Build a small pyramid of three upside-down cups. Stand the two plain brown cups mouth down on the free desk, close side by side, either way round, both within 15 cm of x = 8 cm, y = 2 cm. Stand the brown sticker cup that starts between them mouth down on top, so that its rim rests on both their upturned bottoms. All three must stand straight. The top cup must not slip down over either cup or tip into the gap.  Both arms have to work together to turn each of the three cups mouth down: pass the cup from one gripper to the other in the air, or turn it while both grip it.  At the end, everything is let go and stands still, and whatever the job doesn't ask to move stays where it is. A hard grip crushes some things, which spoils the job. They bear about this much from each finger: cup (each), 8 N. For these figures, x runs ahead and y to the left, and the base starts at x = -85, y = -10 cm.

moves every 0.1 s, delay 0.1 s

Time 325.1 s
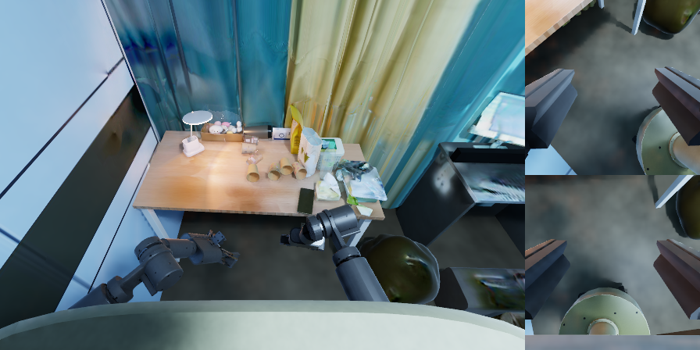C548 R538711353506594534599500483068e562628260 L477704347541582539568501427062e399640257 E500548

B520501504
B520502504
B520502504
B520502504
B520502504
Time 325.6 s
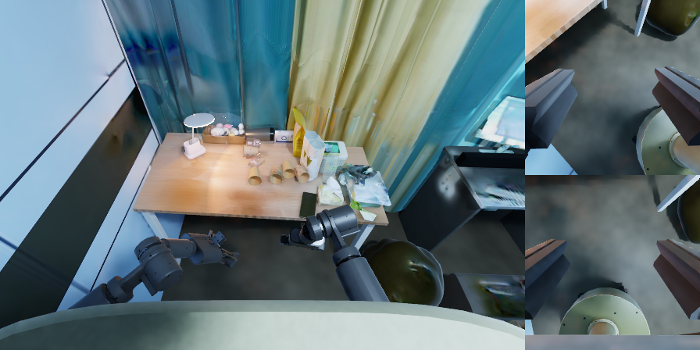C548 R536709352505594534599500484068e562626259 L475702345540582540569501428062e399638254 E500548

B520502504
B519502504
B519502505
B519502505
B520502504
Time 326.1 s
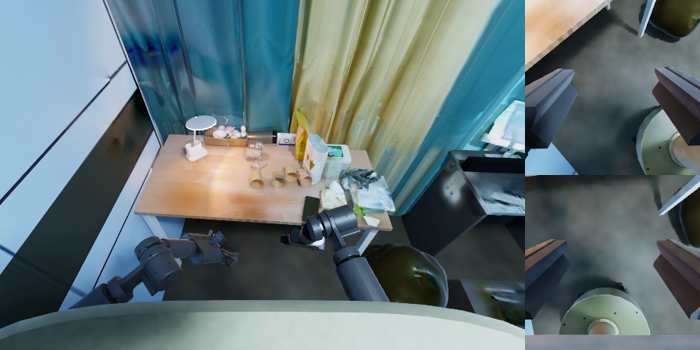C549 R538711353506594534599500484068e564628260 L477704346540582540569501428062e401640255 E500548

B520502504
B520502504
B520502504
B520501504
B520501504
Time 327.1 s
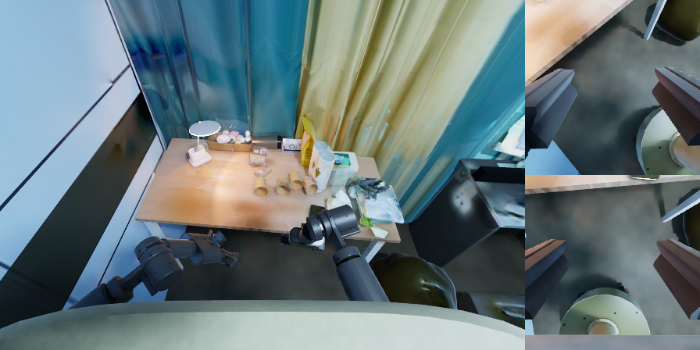C549 R535708351506594534598500483068e560625257 L474701345541582539568501427062e396637254 E500548

B519502504
B519502504
B519502505
B520502505
B520502504
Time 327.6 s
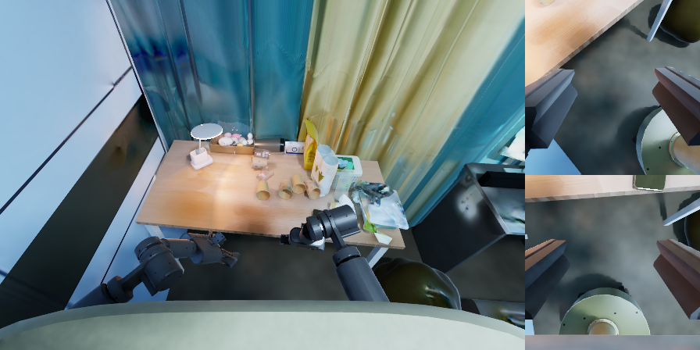C548 R537709354506594534599500484068e562626261 L476702348540582540569501428062e399638256 E500548

B520502504
B520502504
B520502504
B520502504
B520501504
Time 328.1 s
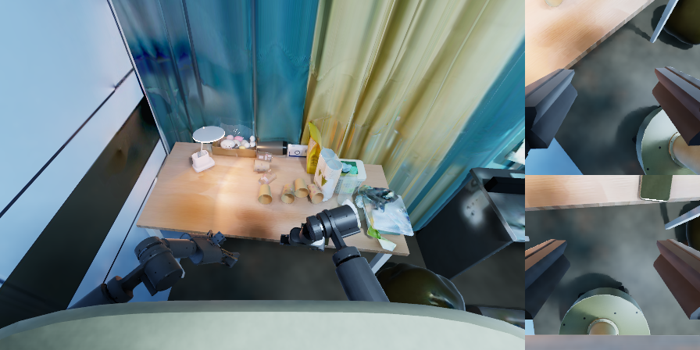C549 R534710350506594534599500483068e559627257 L473703344541582539569501427062e396639253 E500548

B520501504
B520501505
B520502505
B520502504
B520502504
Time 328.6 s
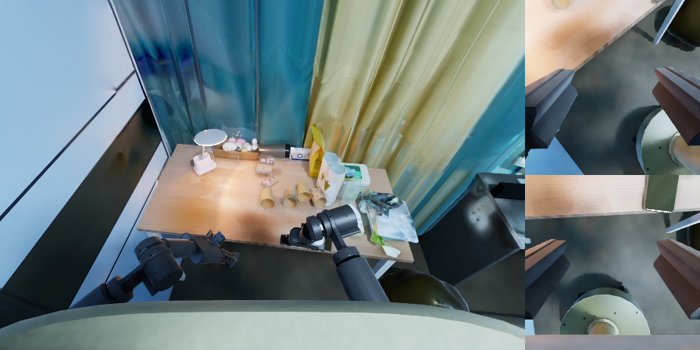C548 R535708355506594534599500484068e560625261 L474700348540582540569501428062e397636257 E500548

B520502504
B520502504
B519502504
B519502505
B519502504
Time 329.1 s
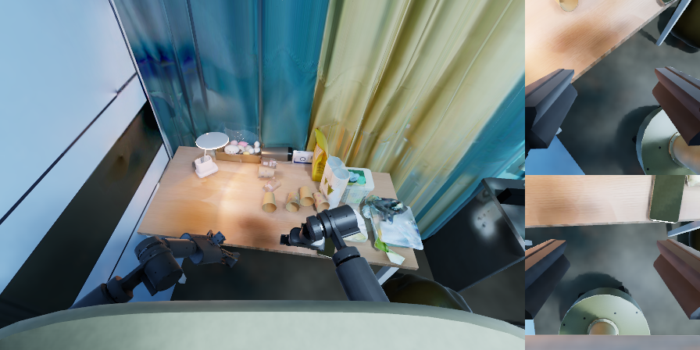C548 R537708351506594534598500482068e561625258 L476701345541582539568501427062e398637255 E500548

B520502504
B520502504
B520501504
B520501504
B520501504
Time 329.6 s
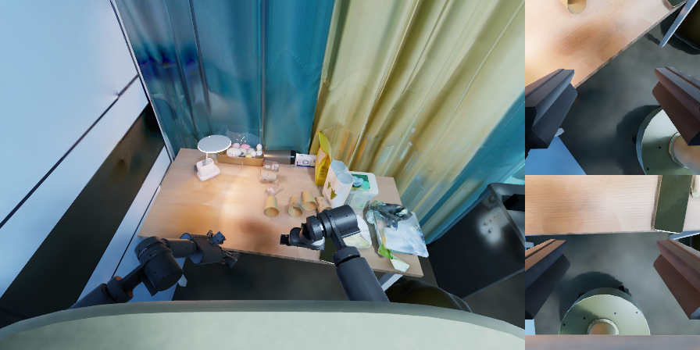C548 R536708352506594534599500483068e561625259 L475700345541582539568501427062e398637255 E500548

B520502504
B520502505
B520502505
B520502504
B520502504
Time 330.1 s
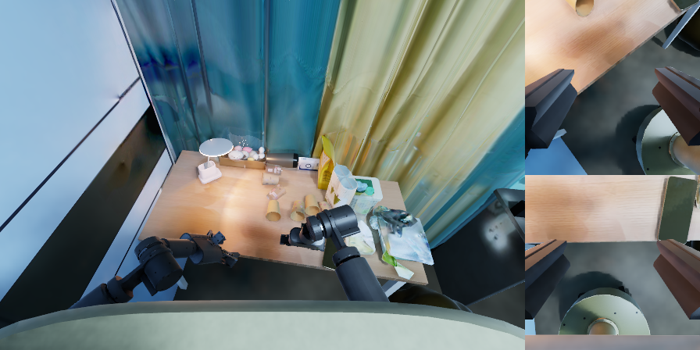C548 R536709352505594534599500484068e562627259 L475702345540582540569501428062e398638254 E500548

B520502504
B520502504
B520502504
B520501504
B520501504
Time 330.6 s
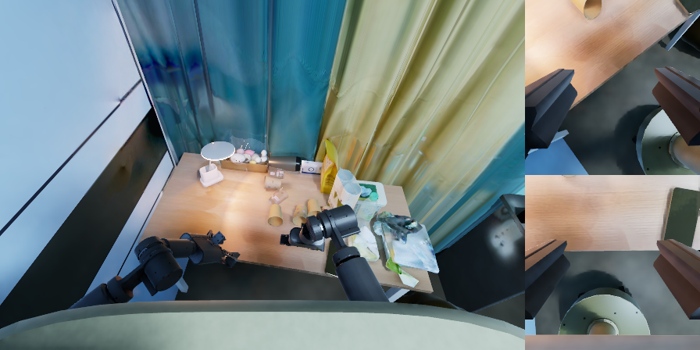C549 R535708353506594534599500483068e560625259 L474701346541582539569501427062e397637255 E500548

B519501505
B519502505
B519502504
B520502504
B520502504
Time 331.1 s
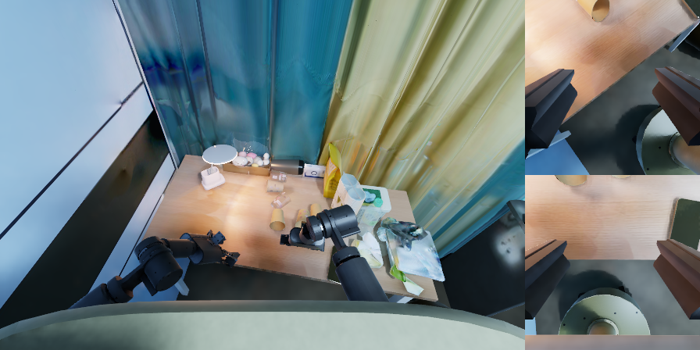C548 R536708351506594534599500483068e561625258 L475701345541582539569501427062e398637254 E500548

B520502504
B520502504
B520502504
B520501504
B520501504
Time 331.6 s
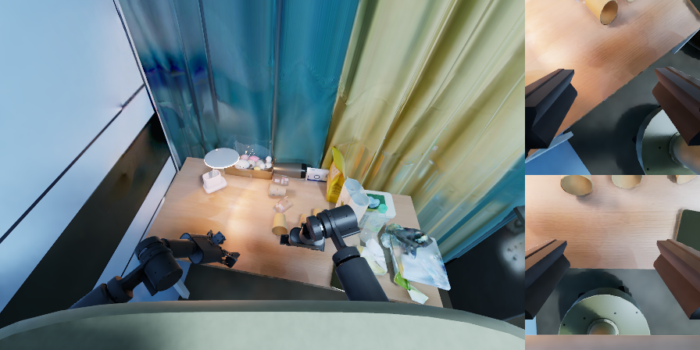C549 R533707350506594534598500483068e557624257 L472699344541582539568501427062e394636253 E500548

B520501504
B520502504
B520502505
B520502505
B520502504
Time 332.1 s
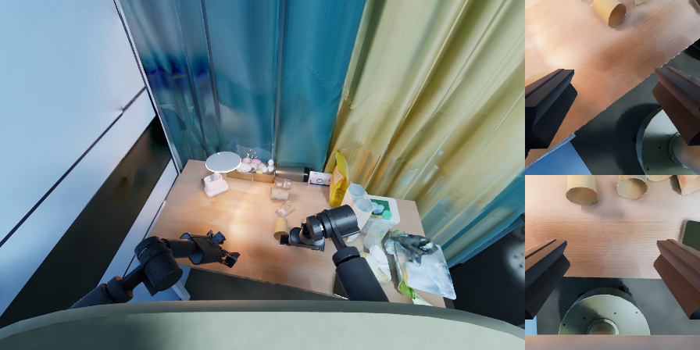C548 R536707351506594534598500483068e560624258 L475700345541582539568501427062e397636254 E500548

B520502504
B520502504
B520501504
B520501504
B520501504
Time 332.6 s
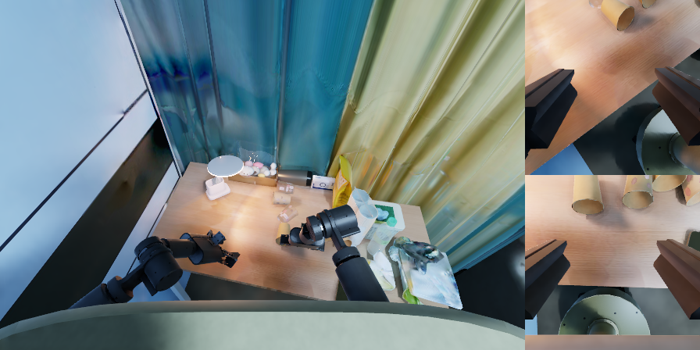C549 R537709349506594534598500482068e562626256 L476701343541582539568501427062e398637253 E500548

B519502504
B519502505
B519502505
B520502505
B520501504
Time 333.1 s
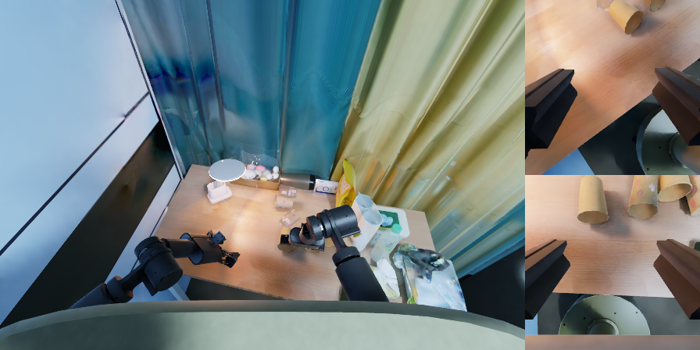C549 R533709355506594534599500483068e558627262 L472702349541582539569501427062e395638258 E500548

B520501504
B520501504
B520502504
B520502504
B520502504
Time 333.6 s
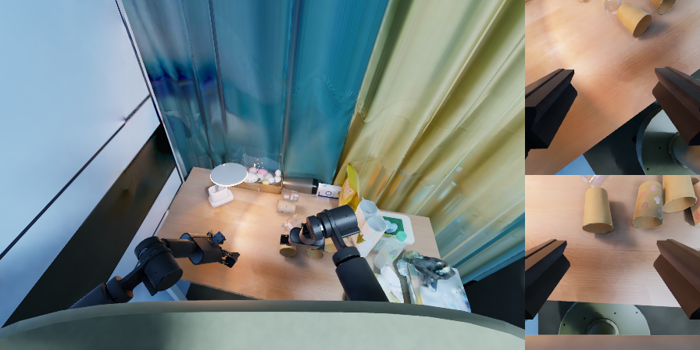C548 R537707354506594534598500482068e561624261 L476700348541582539568501427062e398636258 E500548

B520502504
B520501504
B520501504
B520501505
B520502504
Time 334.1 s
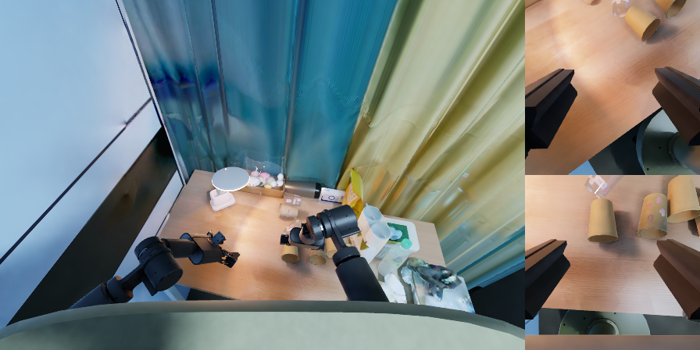C549 R534712352506594534598500482068e559629258 L473705346541582539568501427062e395641255 E500548

B520502504
B520502504
B520502504
B520502505
B520501504
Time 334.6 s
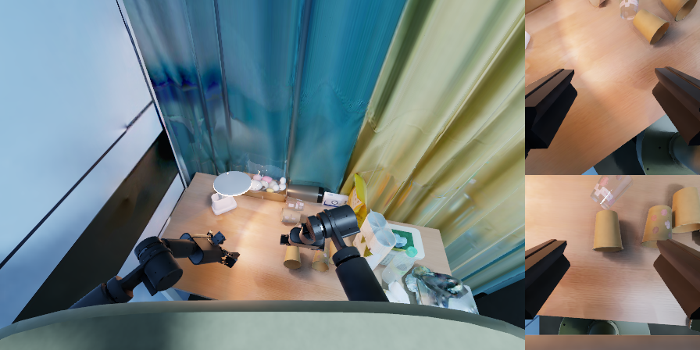C548 R540708353506594534599500484068e565625260 L479700346540582540569501428062e402636255 E500548

B520501504
B520501504
B520502504
B520502504
B515502503
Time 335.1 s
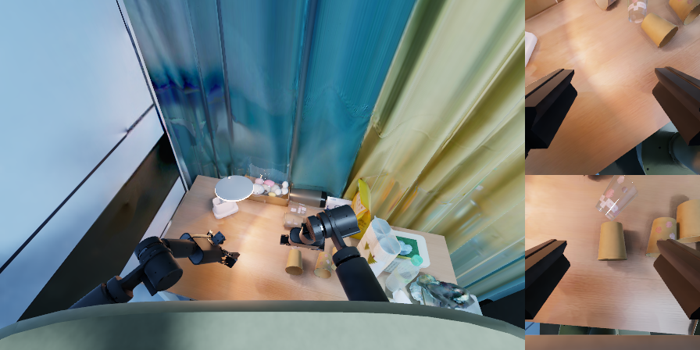C549 R535709351506594534598500483068e560626257 L474702345541582539568501427062e397638254 E500548

B510501502
hold
hold
hold
hold
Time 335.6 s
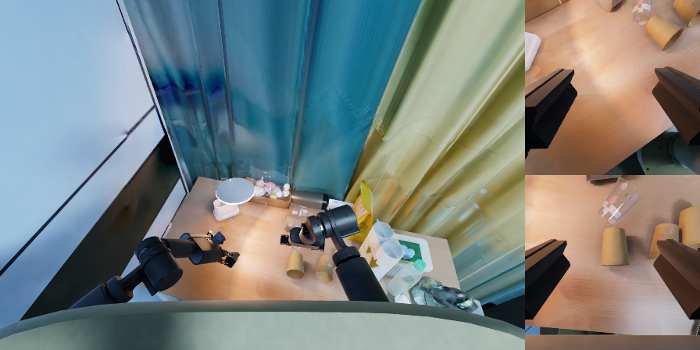C548 R539709354506594534599500483068e564627261 L478702347541582539569501427062e401638256 E500548

R500507500e499506501 L500507501e500507501
R500514500e499513501 L500514500e500514500
R499518500e500516502 L500518500e500516500
R500517500e500516502 L500518500e500516500
R500518500e500517501 L500518500e500518500
R500518500e500518501 L500518500e500518500
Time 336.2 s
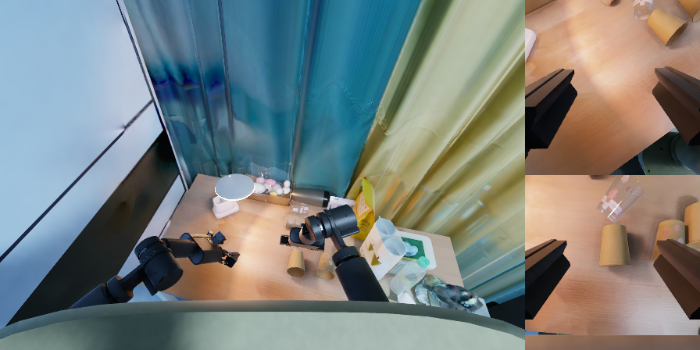C549 R535713349506594534599500483068e560630256 L474705343541582539568501427062e397641253 E500548

R500518501e499518501 L500518500e500518500
R500518500e499517501 L500518500e500518500
R500518500e500517501 L500518500e500518500
R500517500e500518501 L500517500e500518500
R500517500e499518501 L500518500e500518500
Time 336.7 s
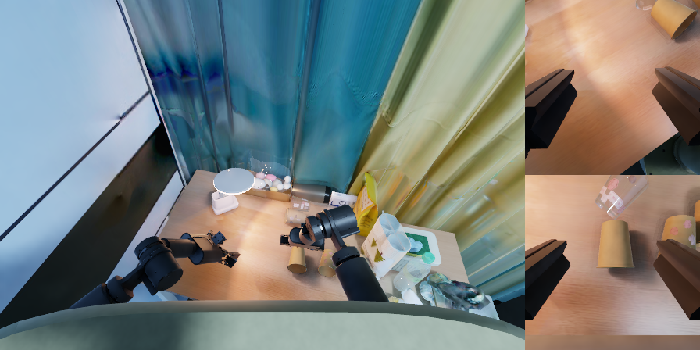C548 R535711355506594534599500483068e560627262 L474703348541582539568501427062e396639258 E500548

R500518500e499517501 L500518500e500518500
R499518500e499517502 L500518500e500518500
R500518500e500518502 L500518500e500518500
R500518500e500518502 L499518500e500518500
R500517500e499517501 L500518500e500518500
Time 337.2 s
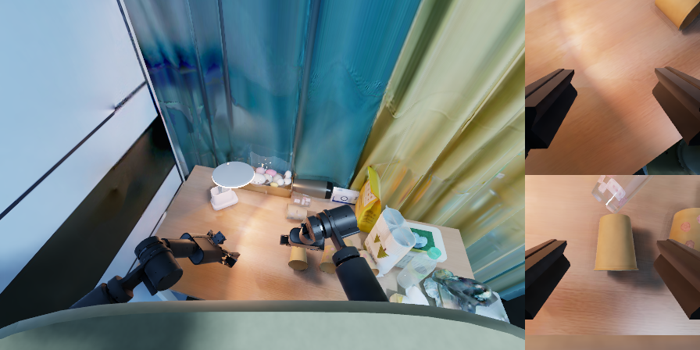C548 R535708355506594534599500484068e561625263 L475701349540582540569501428062e398637258 E500548

R500517500e499517501 L500518500e500518500
R500512500e499512502 L500511500e500513500
R500506500e499506502 L500505500e500507500
R500503500e499503502 L500503500e500504501
R500503501e499504501 L500503500e500505501
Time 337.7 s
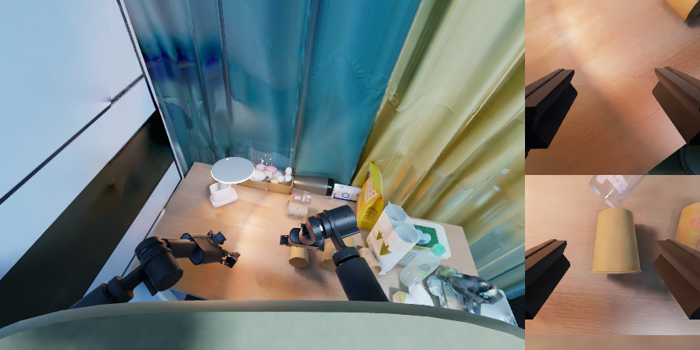C548 R536709352506594534598500483068e561625259 L475701346541582539568501427062e397637256 E500548

R500503500e499505501 L500503500e500506501
R500504500e499504501 L500504500e500505500
R500502500e499503501 L500503500e500504500
R500502500e499504501 L500502500e500505501
R500503500e499505501 L500503500e500506501
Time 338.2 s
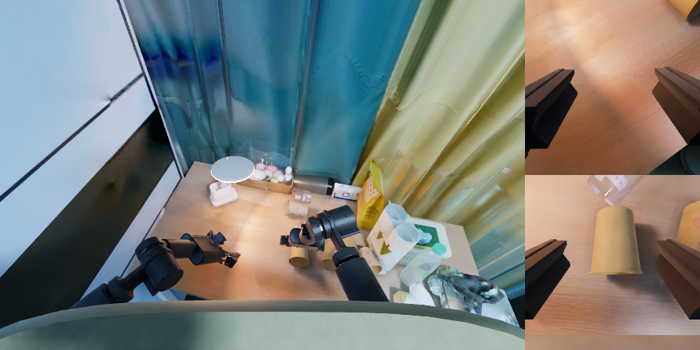C548 R535710354506594534599500483068e560626261 L474702348541582539569501427062e397637257 E500548

R499503500e499504501 L500503500e500505500
R500503500e499503502 L500502500e500504500
R500503500e499504501 L500503500e500504501
R500503500e499505501 L500503500e500505501
R500502501e499506501 L500503500e500506501
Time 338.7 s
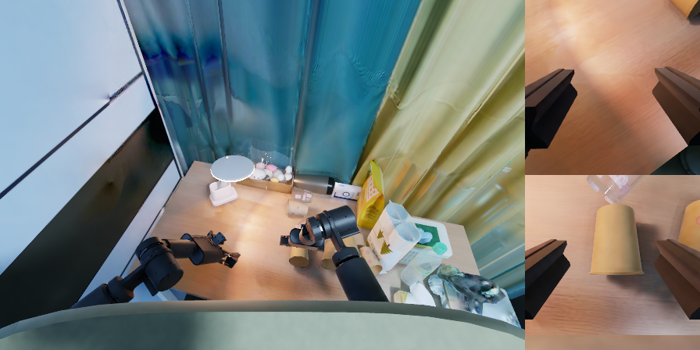C548 R535710354506594534599500483068e560626261 L474702348541582539569501427062e397638257 E500548

R500503500e499504501 L500504500e500505501
R500503500e499503501 L500503500e500504500
Re499503501 Le500504501
Re499503501 Le500504501
Re499503501 Le500504501
